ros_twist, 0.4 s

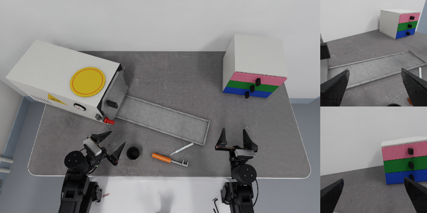R 246 -307 200, 100 -3 7, -2 -99 -16, 88. L 213 185 207, 75 -64 -20, -64 -76 3, 75. Camera -3 3 982, 42 0 -91, 0 -100 0

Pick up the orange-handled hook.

right_twist: {linear: {x: 0.000, y: 0.000, z: 0.000}, angular: {x: 0.00, y: 0.00, z: 0.00}}
right_gripper: {position: 0.088}
left_twist: {linear: {x: -0.023, y: -0.089, z: -0.064}, angular: {x: 0.46, y: 0.11, z: -0.54}}
left_gripper: {position: 0.068}
